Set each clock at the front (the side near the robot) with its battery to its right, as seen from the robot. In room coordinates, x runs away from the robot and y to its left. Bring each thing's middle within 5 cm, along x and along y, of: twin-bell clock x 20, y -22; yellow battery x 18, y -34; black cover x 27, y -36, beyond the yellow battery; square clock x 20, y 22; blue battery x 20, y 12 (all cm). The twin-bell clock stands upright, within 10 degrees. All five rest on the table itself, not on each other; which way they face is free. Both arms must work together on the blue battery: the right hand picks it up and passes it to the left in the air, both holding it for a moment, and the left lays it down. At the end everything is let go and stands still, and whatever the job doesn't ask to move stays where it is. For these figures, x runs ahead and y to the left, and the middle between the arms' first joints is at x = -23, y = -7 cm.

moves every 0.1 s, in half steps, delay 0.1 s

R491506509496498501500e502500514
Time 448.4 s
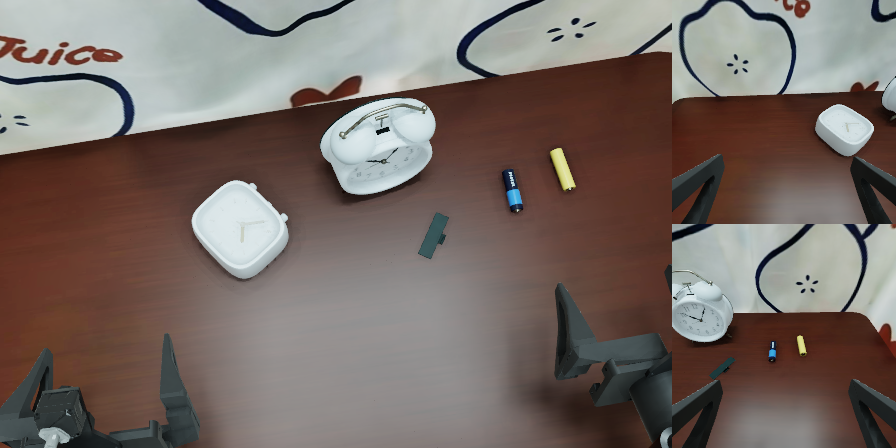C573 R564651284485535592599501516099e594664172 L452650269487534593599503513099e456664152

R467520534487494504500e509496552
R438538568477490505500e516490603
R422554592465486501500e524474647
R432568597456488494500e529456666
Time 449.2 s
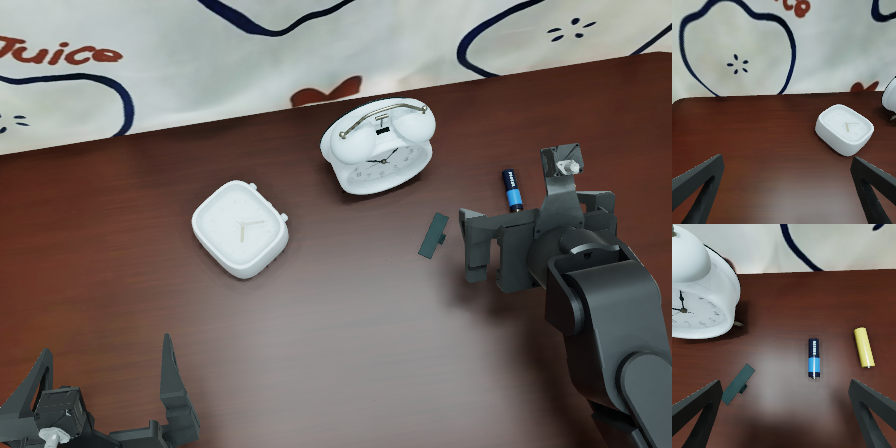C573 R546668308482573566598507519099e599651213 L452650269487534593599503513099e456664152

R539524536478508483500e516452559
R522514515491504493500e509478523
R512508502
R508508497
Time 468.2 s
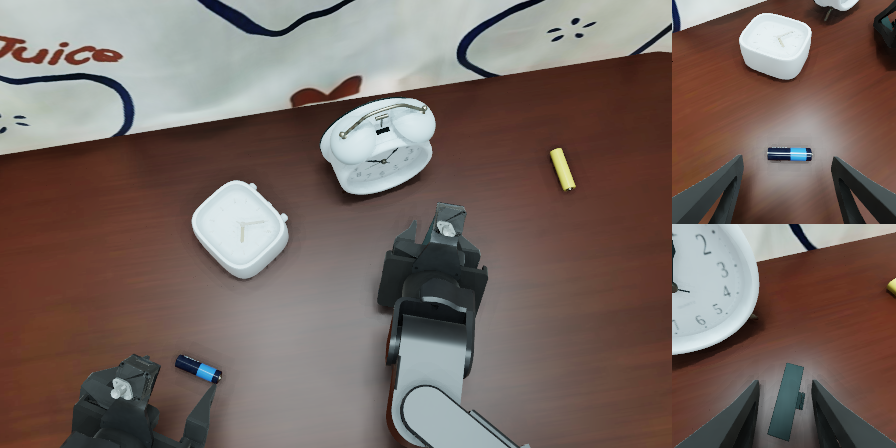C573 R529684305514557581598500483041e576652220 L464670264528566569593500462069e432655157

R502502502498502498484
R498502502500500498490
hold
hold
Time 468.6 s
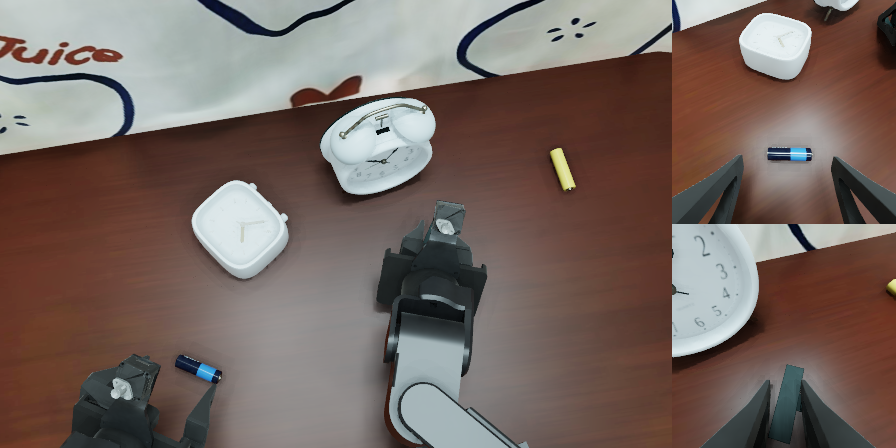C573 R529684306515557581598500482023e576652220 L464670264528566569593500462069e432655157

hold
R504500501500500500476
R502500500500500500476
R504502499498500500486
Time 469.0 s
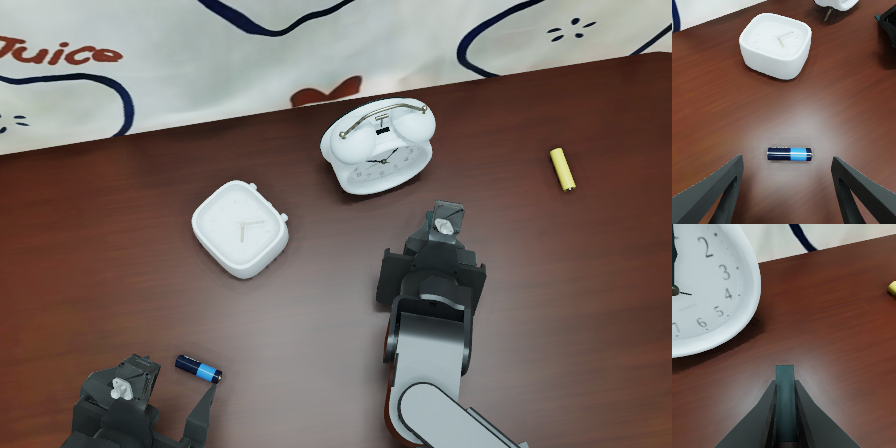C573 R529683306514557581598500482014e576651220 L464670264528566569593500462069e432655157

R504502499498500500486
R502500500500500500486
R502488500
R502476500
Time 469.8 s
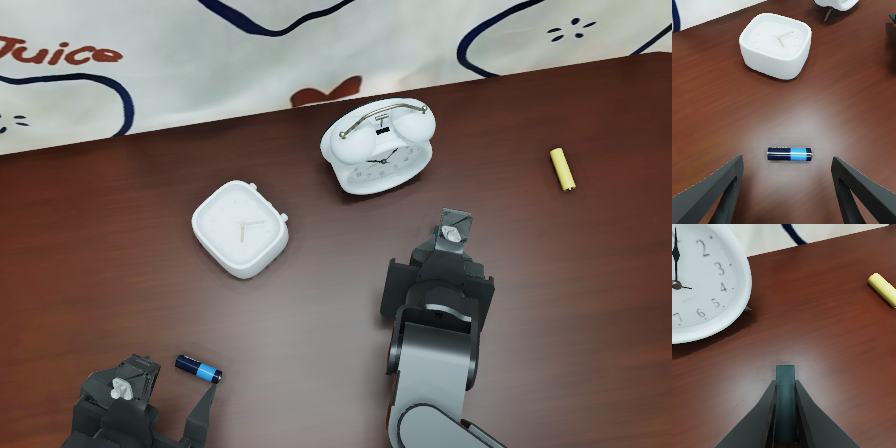C573 R530679301516561578598499480014e578651222 L464670264528566569593500462069e432655157

R495476509506498501490
R497486506
R497484506
R497482508
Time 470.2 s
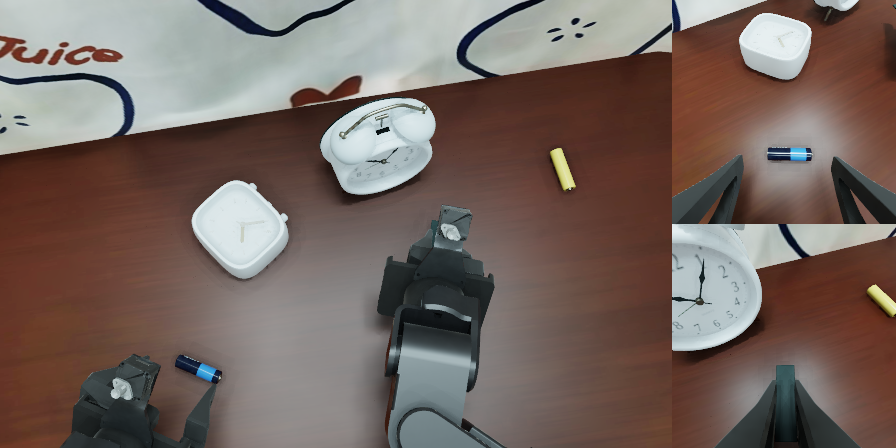C573 R529676301515559579598500481014e579650223 L464670264528566569593500462069e432655157

R499484508
R499488506
R502494502
hold
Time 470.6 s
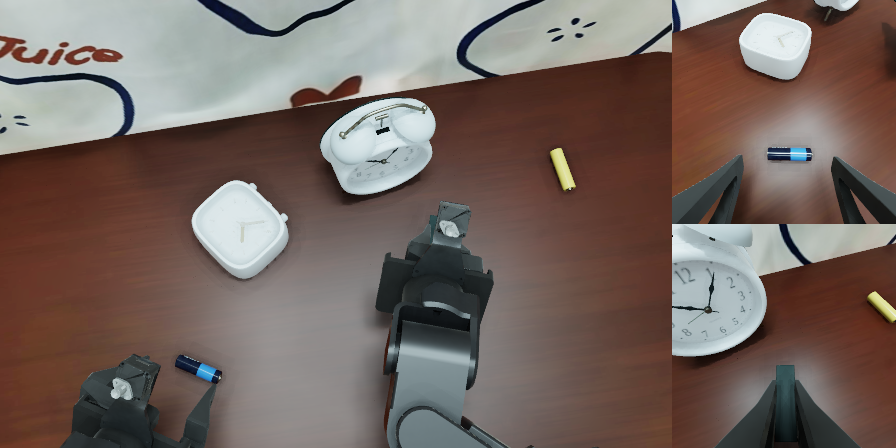C573 R528674302515558580598500482014e579649223 L464670264528566569593500462069e432655157

hold
hold
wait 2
R529500498500504500490
R559500498500508500490
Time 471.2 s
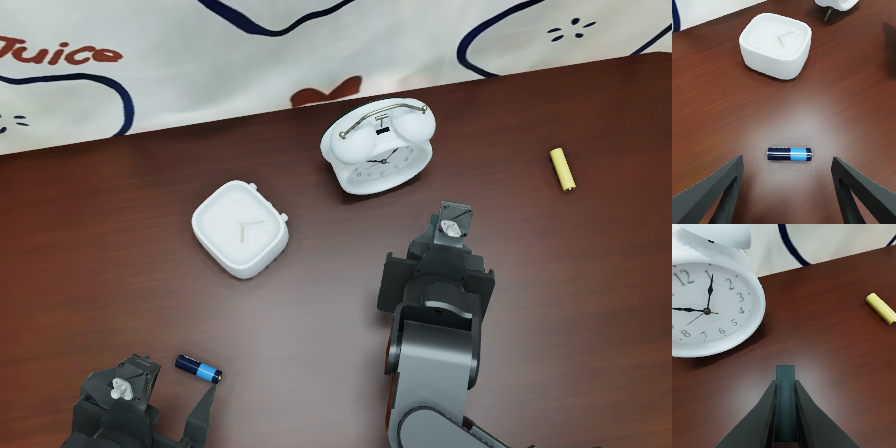C573 R529674302515558580598500482014e580649223 L464670264528566569593500462069e432655157

R557504500500506500490
R559512494498508500490
R562514489498508502490
R576512490498510502490
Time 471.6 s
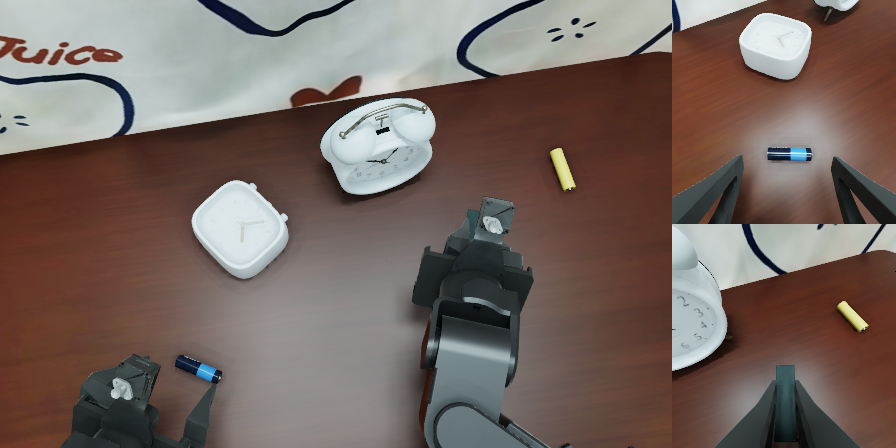C573 R539673303519556580597499478014e586649222 L464670264528566569593500462069e432655157

R560512492498508502490
R551514493495508503490
R556516490495508503490
R578518491498510502490
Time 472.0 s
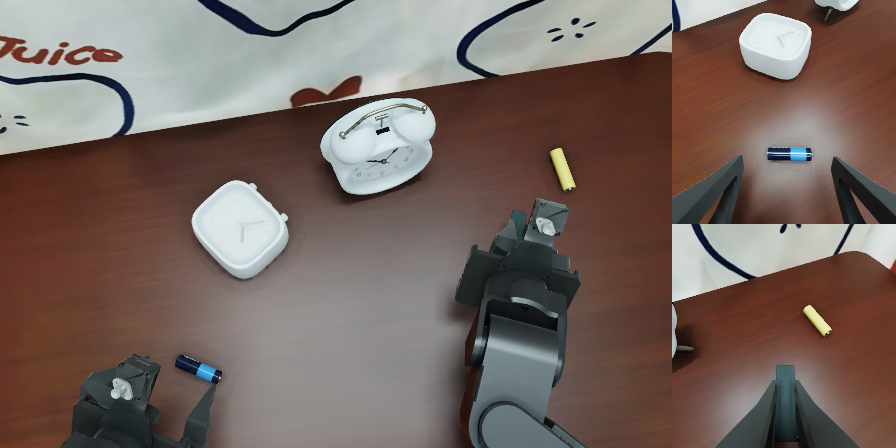C573 R551673302523556580596500473014e594649220 L464670264528566569593500462069e432655157

R560520492496508501490
R552522491496508501490
R554522491497508504490
R576528488496512501490
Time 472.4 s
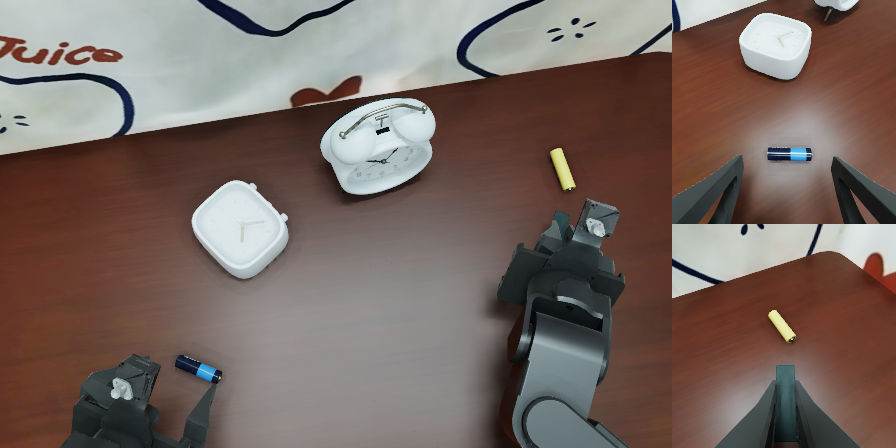C573 R562674302527556579595500468014e600649216 L464670264528566569593500462069e432655157

R560526488494510501490
R549530493496506501490
R551540493
R548542487494506501490
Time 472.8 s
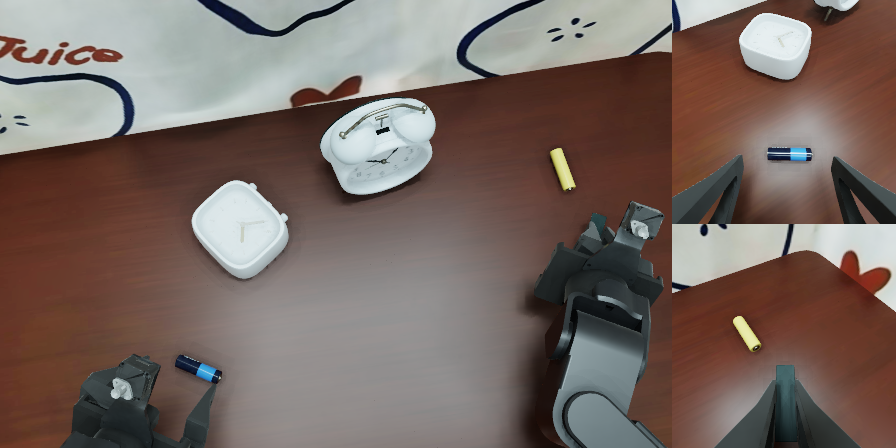C573 R572677303529555578593501464014e605650213 L464670264528566569593500462069e432655157

R540538485494508499490
R517530494
R511530493495502503490
R508534489494502503490
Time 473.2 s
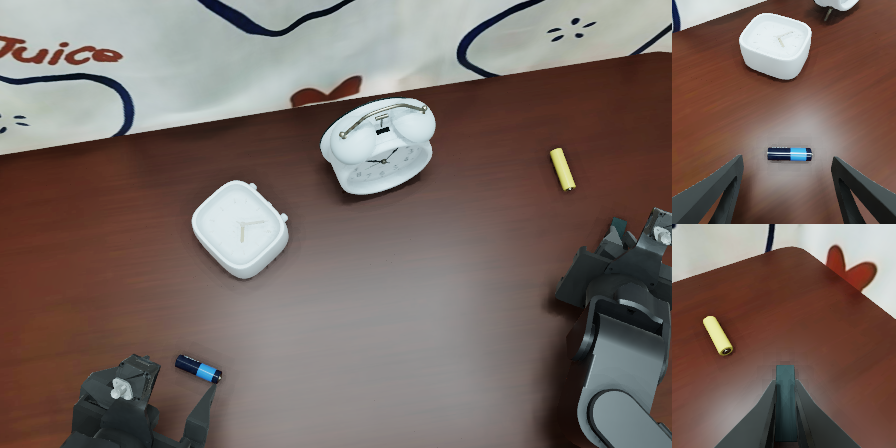C573 R579680302532555578593500462014e607650209 L464670264528566569593500462069e432655157

R504530488494502503490
R501524490494502503490
R499520490495502503521 L505494525498508502505
R499520490496502501521 L507486549495518503505
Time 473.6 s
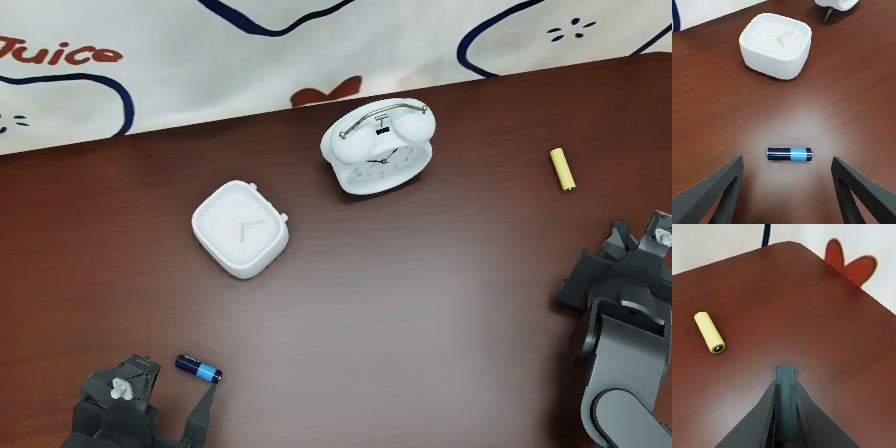C573 R580681302532555577593500462015e608651209 L464670264529567569592500461069e432655159

R499520490495500503519 L501480579495522505515
R497520490494500503500 L498484585495524505513
R499516492 L500500569493520505508
R497496495 L501514567491518505513
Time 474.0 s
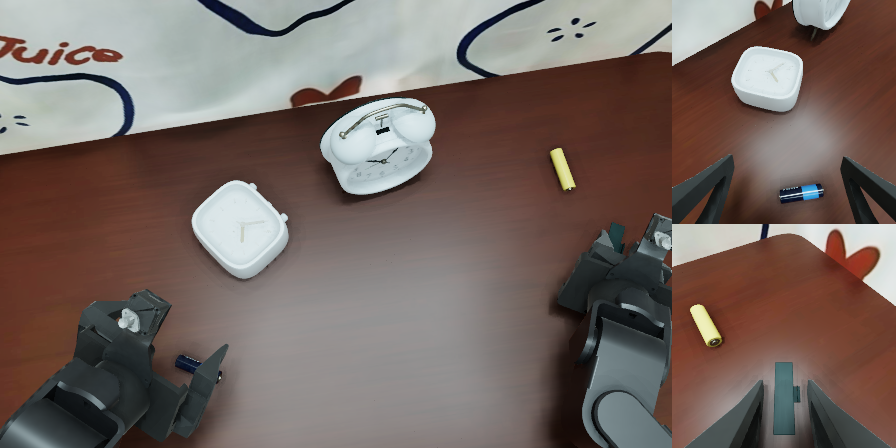C573 R580683301531557576593500462034e608651208 L466665277538568562585501447084e428650174

R495484495 L507518566491522505512
R492476497 L505516567491520505507
R494478501 L500510542494510501500
R498466502 L504518531494506501505
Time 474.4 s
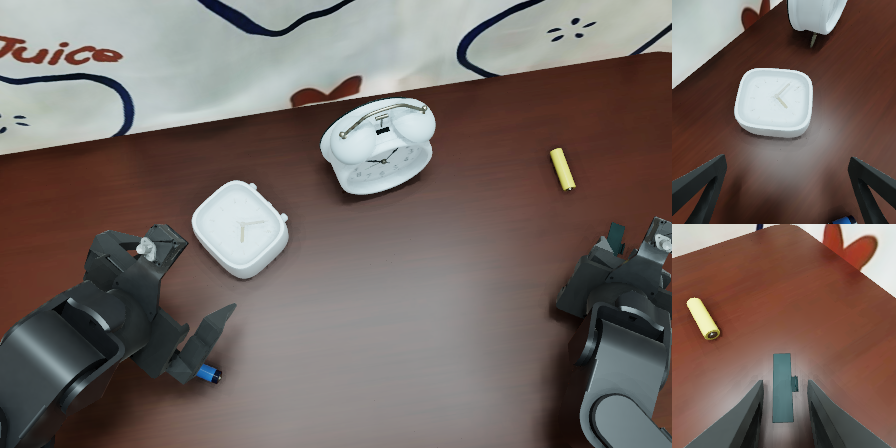C573 R579683299531560574592500461034e608651208 L466666289544572554576502435095e425644189

R502458500 L513522526494510501505
R499450504506498497500 L514522532494510501500
R499454506506498497500e509492507 L513506534498508500500
R497464506504496499500 L511510524498506502500
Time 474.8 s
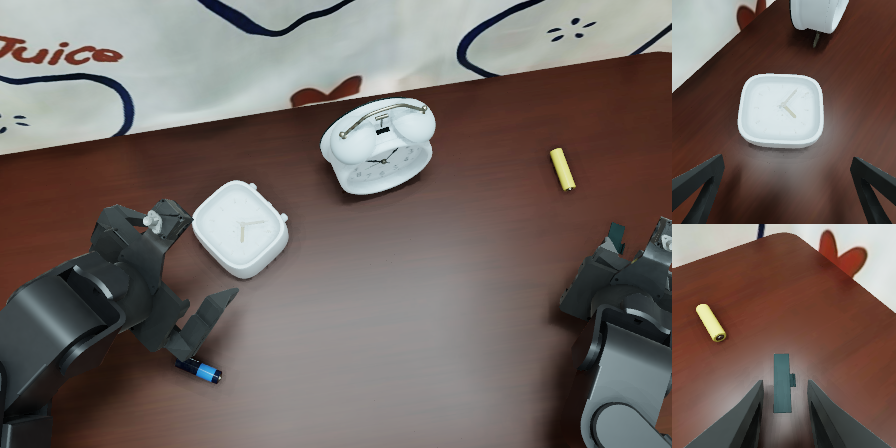C573 R579678298532559574592500461034e609650209 L467668294547573549572501431099e425641196

R500472502 L508516513
R502472502 L510512512
R507468505506500497500 L512508514
R503468505 L514504514
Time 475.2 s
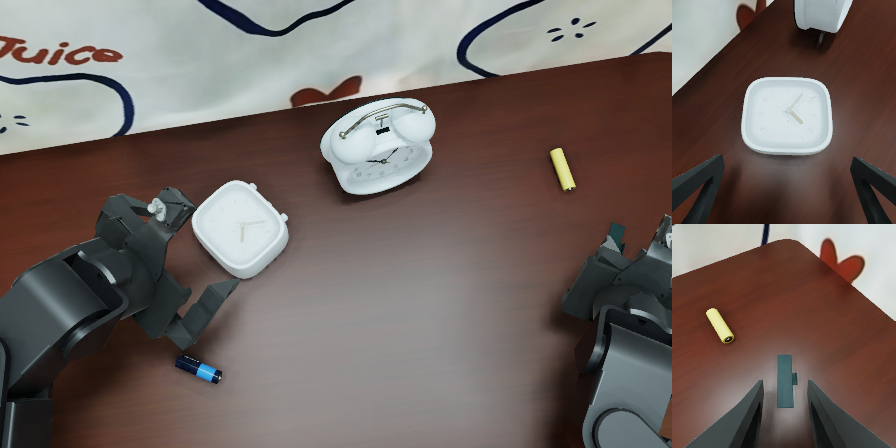C573 R578676297531560574592500461034e609649209 L467670296547574548571500430099e426639199

R499470504 L512504512
R501476506 L511504510
R503480508 L509504505
R505484507 L509502505
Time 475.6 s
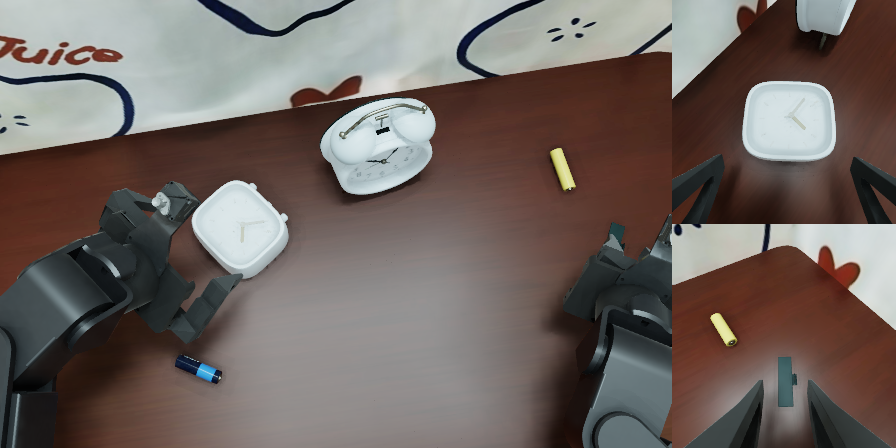C573 R578673297531559574592500461034e610649210 L468670297547574548571500430099e427639200

R505484507 L509502505
R505484507 L509502505
R503486505 L508500503
R500494502
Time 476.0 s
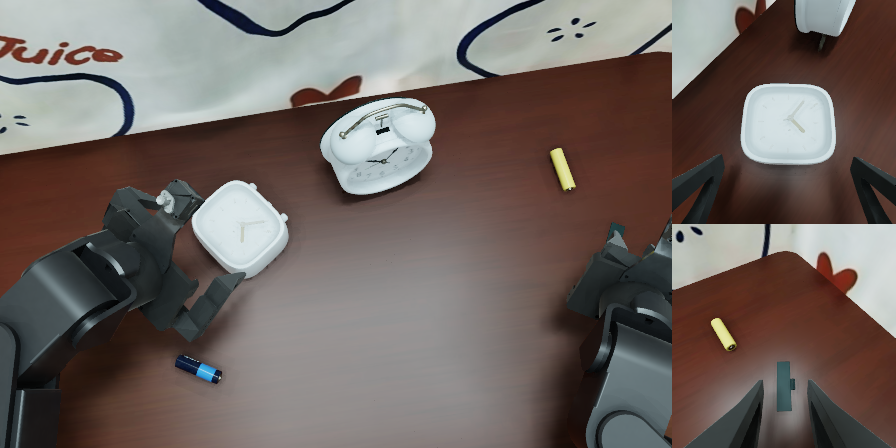C573 R578672298532558575592500461034e611648210 L469671298547574548571500429099e427639201

hold
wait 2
L509512507
L516524516
L524530517498502498500
